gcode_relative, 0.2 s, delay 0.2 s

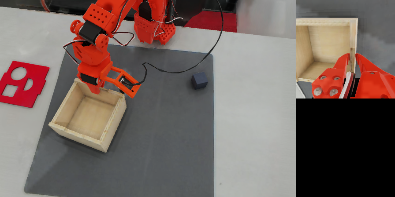R 206 -100 65, 16 -7 -99, -96 23 -17, 8. Camera 422 40 533, -42 -6 -91, -13 99 0

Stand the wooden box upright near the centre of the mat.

G91 G1 X1.1 Y-0.3 Z7.1 A0.3 B0.6 C0.0 S0.0
